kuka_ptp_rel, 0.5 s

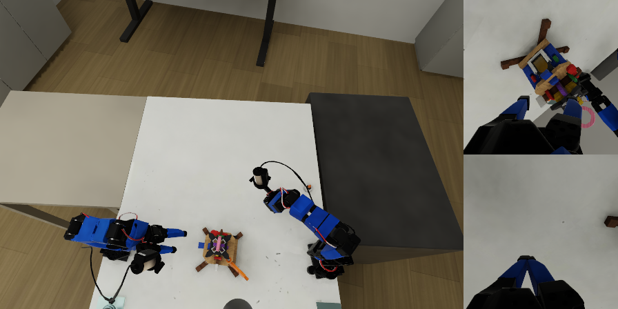R joints 52 -6 16 59 93, 145 -119 81, 22 28 -93, -77 64 1, 0. L joints -3 -66 47 61 50, -6 122 144, -4 -73 -68, 71 -51 49, 45. Camera -90 -19 824, 47 2 -88, 8 -100 2

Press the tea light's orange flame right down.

R: PTP_REL {A1 31.33, A2 14.38, A3 -16.21, A4 12.05, A5 0.06}
L: GRIP(46.0)
